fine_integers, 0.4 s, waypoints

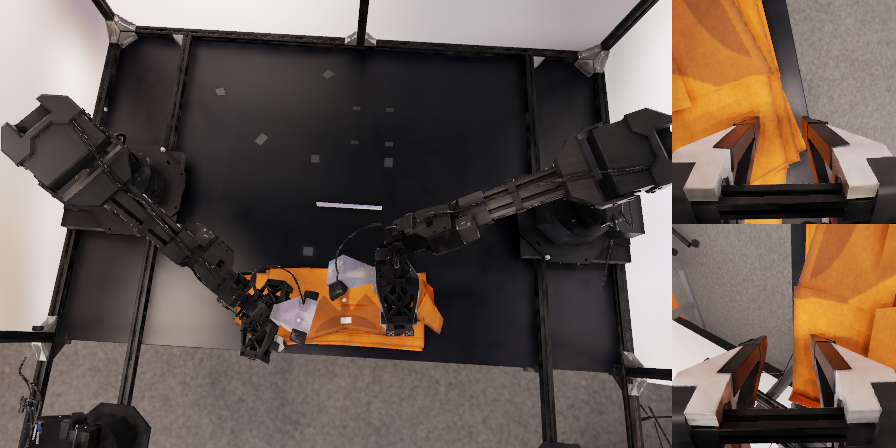R -248 -99 106, -58 -13 -81, 81 -1 -58, 32. L -283 112 34, -31 -33 -89, -95 20 26, 32. Camera -283 21 928, 26 1 -97, 6 -100 1
-24827,-9859,10606,-18812,-19358,7430,3193,-28253,11176,3401,17407,-20287,710,3192

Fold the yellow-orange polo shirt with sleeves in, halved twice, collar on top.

-24760,-9875,10640,-18732,-19315,7508,3300,-28124,11487,3778,17633,-20507,614,3300
